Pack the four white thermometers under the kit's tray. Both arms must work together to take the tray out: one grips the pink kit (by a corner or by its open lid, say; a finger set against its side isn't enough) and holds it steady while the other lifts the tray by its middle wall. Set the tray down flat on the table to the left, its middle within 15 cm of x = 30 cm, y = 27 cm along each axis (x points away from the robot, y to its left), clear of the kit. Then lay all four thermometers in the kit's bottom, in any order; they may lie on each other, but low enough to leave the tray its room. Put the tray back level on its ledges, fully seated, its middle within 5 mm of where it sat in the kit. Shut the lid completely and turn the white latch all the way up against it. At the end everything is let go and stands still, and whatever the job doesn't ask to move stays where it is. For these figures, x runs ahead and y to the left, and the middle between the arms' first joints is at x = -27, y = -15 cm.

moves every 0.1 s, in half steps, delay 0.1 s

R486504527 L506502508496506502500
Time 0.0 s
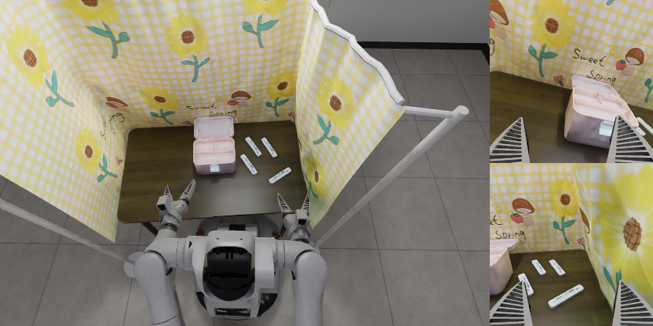C563 R556801366498536593600507499119e533741208 L427799377504538592595471508119e439760215

R471510551499498503500 L510504517493512503500
R476502542 L510496517496510502500e444534518
R477500544502496499492 L514494520497510504500e433534523
R469508555500496500492 L517502521495516507500
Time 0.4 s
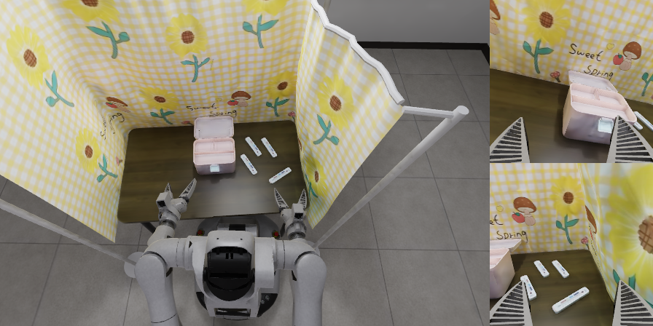C563 R552802373497537593600508500117e534751211 L428800379508542590596473504119e433767218

R463508566 L518498524492518506500
R477500544 L513494518497510504500
R477500544501498502495 L513492523497510504495e455538541
R469510555499496503495 L511500523494514505495e441550562
